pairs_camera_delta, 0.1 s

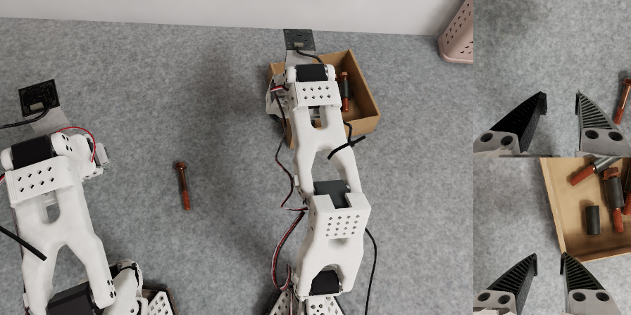R 83 -64 551, -5 15 99, 100 2 4, 23. L -193 11 471, -14 12 98, 92 -35 17, 27. Camera 557, 2 -40 -92

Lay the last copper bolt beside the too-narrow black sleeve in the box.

R: position x=-29 y=+12 z=-7 rotation rx=-1.0 ry=-1.4 rz=-1.4 grip=-1 | L: rotation rx=-0.1 ry=+0.0 rz=-0.1 grip=+1
